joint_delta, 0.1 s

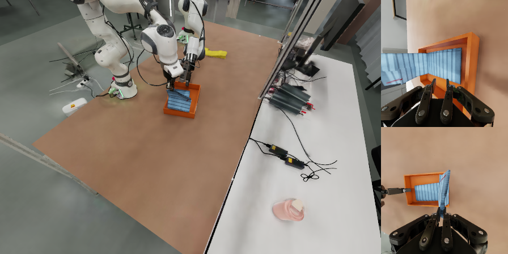R joints 6 -12 -12 -133 6 117 -27, 455 -546 257, -5 14 -99, 32 -94 -15, 12. L joints -55 61 -12 -75 -3 179 109, 415 -278 87, 22 -68 -70, -23 67 -71, 33. Camera 873 -1142 877, -24 53 -81, 88 48 5

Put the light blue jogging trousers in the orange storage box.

R500500500500500500500488 L518420494388501522498499
